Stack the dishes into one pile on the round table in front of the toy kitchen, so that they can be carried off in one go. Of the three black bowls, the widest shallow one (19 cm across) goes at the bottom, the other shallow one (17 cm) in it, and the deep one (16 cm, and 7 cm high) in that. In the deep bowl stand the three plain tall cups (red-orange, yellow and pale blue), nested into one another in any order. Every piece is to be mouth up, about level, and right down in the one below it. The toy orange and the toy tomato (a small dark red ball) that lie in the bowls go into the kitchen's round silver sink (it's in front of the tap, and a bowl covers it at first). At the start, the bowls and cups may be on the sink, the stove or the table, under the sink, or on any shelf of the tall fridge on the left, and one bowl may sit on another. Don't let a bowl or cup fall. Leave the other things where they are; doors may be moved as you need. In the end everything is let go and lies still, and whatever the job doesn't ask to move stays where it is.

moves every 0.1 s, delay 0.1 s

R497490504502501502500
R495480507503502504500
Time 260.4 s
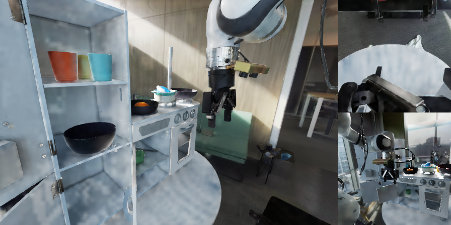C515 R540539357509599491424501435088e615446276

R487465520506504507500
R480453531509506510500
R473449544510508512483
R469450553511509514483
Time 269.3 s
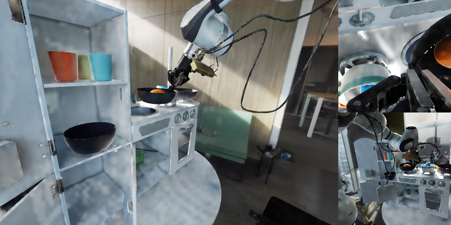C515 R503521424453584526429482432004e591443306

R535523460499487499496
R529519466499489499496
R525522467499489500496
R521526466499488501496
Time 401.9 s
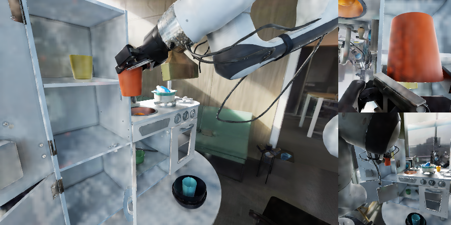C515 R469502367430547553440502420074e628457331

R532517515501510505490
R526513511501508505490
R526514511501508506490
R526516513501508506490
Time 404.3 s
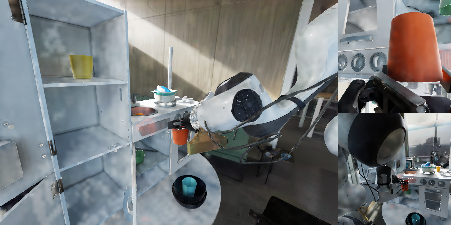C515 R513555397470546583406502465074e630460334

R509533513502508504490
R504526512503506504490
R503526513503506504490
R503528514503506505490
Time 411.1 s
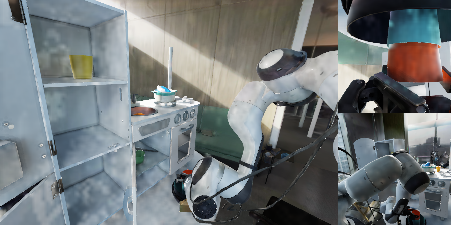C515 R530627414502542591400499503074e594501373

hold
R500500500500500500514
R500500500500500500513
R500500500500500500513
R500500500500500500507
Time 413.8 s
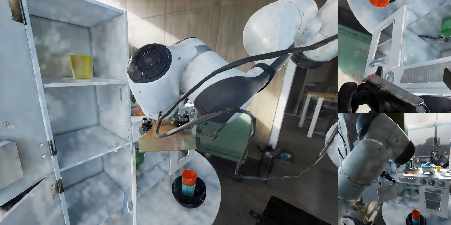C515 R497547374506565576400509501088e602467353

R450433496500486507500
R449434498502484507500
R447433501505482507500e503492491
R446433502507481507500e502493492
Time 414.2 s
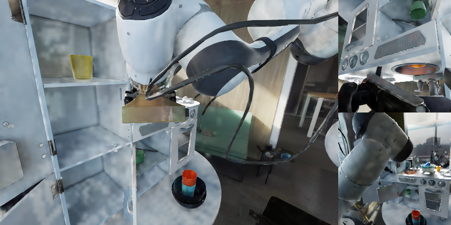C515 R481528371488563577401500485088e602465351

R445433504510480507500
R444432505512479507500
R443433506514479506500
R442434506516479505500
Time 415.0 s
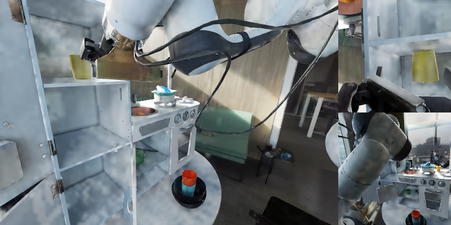C515 R447495370444536575419494442088e599465351

R450462521512492501500e470492490
R465473520508497500500e475491489
R477479517506500499500
R484481515505501499500
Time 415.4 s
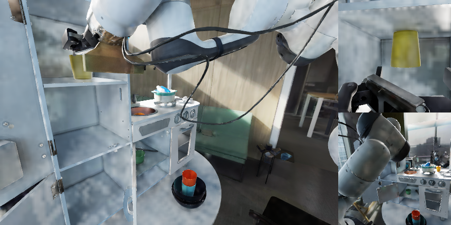C515 R436489374438530572424497435088e593466352

R487483515504502499500
R488485516503502500500
R489487515503502500500
R491488514503502499500
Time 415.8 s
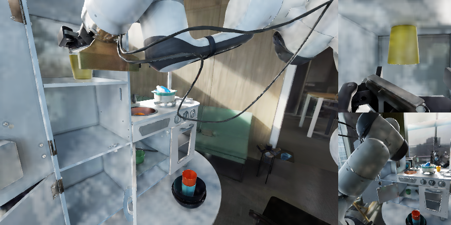C515 R433488375438529572424498435088e590466351

R494488512503502499500
R496488511503502499500
R497488510503502499500
R497489510503502499500
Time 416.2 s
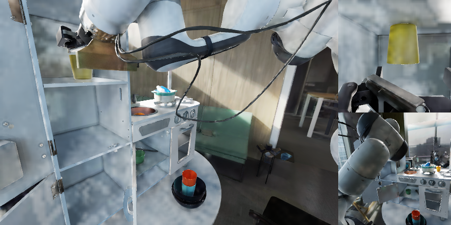C515 R432488376438529572424498435088e589466351

R497489510503502499500
R497491508
R498494505
R499498502
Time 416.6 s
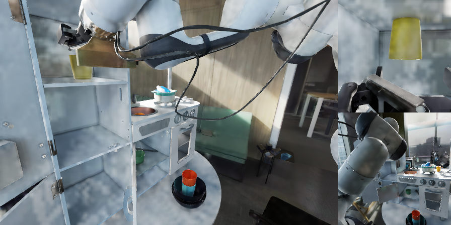C515 R431485378439527574423500436088e589465350

hold
R501503500
R501503500
R501503500
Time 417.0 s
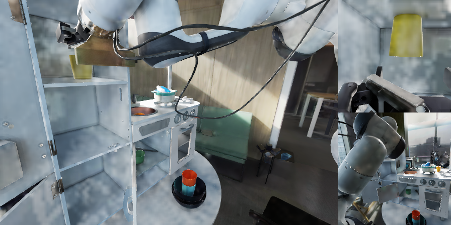C515 R431484378439527575422500437088e588464349

R501502500
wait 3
R496503505
R491505511
R482508521
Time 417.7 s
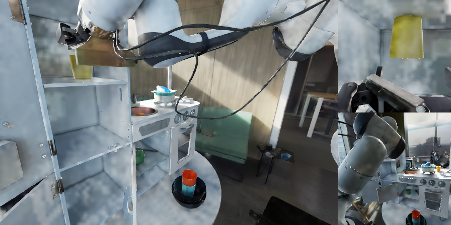C515 R431485379440528575422500437088e587464349

R474509528
R478506522
R476506521
R477507519
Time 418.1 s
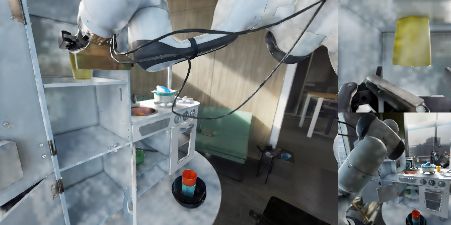C515 R426488387440529575422500438088e583466350

R479508516
R480509515
R481510513
R483510512
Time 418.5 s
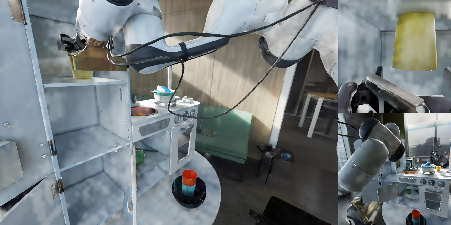C515 R422488392440528575422500438088e579468351

R485510509e488512507
R487511507e490511506
R488510506
R488510506
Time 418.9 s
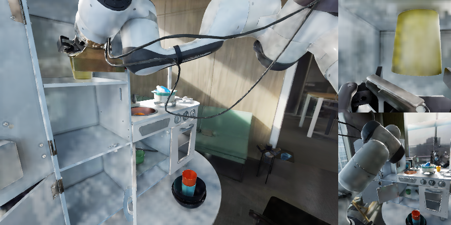C515 R419489395440528575422500438088e576470352

R488511506
R488512505
R489512503
R491512501
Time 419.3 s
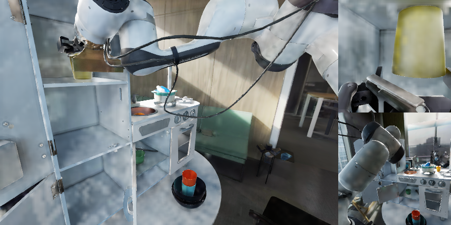C515 R418489397440528575422500438088e575471352

R492512500
R493511499
R494511499
R494512499
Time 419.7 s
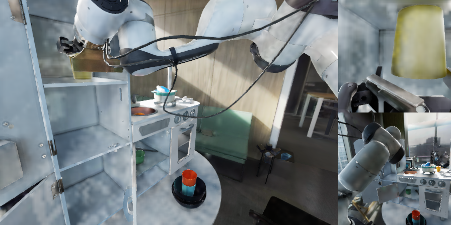C515 R417489397440528575422500437088e574472353

R495511499
R496508499
R498504500500499500460
R500499500500500500460
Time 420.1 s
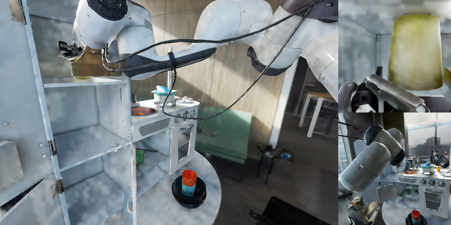C515 R416492397439528574423500436084e573473354

R501497500500500500460
R501496500500500500460
R501497499500500500460
R501498499500500500460
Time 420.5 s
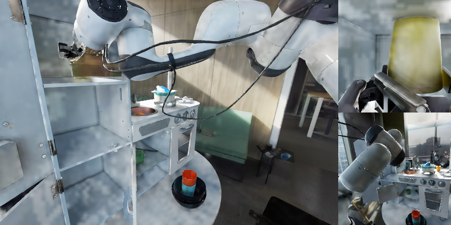C515 R415492397439528574423500436073e573474354

R501498498
R501499499
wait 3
R507495495
R512490491
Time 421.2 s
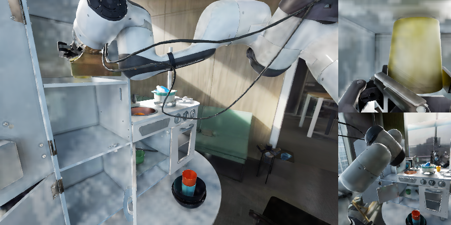C515 R415491396439528574423500436073e574473354

R523489482
R534490474
R532496479
R537500477501503498490
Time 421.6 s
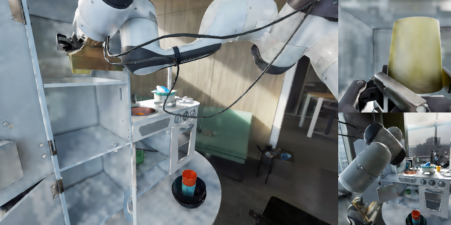C515 R419486391436528572425498434073e578471353

R540503476501504499490
R538504477501504500490e530472479
R541503475501504501490e533471476
R543503474501505501490
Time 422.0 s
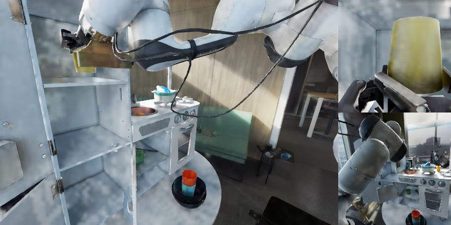C515 R427486383436529571426500433073e587466351

R540502476501505501490
R541501475501505501490
R542499474501505501490
R543497473501505501490
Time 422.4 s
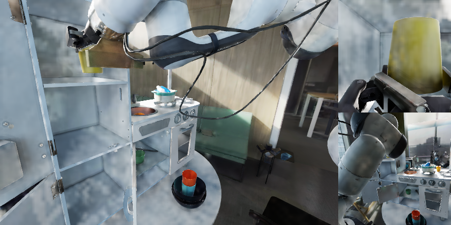C515 R437486375436529571426501433073e596462348

R548496481501506502490
R552496489500507502490
R556496496500507502490
R546495499499506503490
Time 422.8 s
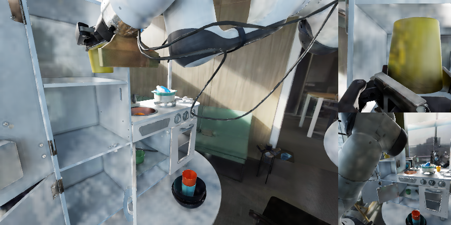C515 R449485370439529574423503436073e605460345

R545501505499507503490
R545508509499510504490
R549513512499512504490
R542510509499510504490
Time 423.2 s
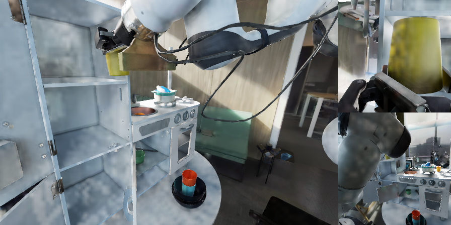C515 R461489372445529578419503441073e614461345

R541511510500511504490
R541513513500512505490
R543516515500513505490
R537512512501511505490
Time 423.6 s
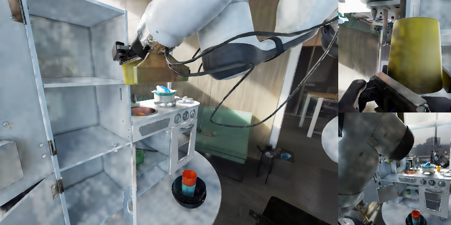C515 R471496376453530583414503449073e619462344

R536513512501511505490
R536514514502511505490
R538517516502512505490
R532513513503510505490
